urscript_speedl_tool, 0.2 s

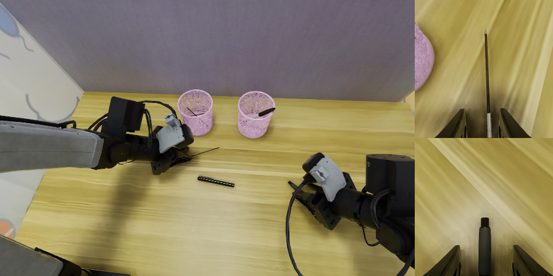R 188 528 160, -47 73 50, 73 0 69, 40. L -90 532 264, 69 69 23, 30 1 -95, 28. Camera 550, -5 86 50, 100 6 0

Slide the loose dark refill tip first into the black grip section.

speedl(in_tool([0.000, 0.000, 0.000, 0.00, 0.00, 0.00]), a=5) # right
rq_move(152) # right
speedl(in_tool([-0.001, 0.000, -0.002, -0.01, 0.01, 0.00]), a=5) # left
rq_move(184) # left
